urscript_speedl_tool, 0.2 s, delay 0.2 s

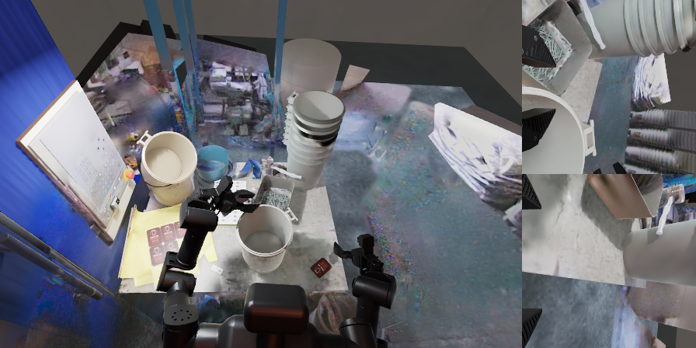R 412 1118 537, -18 60 78, 98 0 22, 108. L -8 953 637, 77 53 35, 40 2 -92, 51. Camera 1256, 2 77 64, 100 -2 0

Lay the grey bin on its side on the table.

speedl(in_tool([0.000, 0.000, 0.000, 0.00, 0.00, 0.00]), a=5) # right
rq_move(0) # right
speedl(in_tool([0.018, 0.009, 0.019, -0.06, 0.02, 0.00]), a=5) # left
rq_move(136) # left
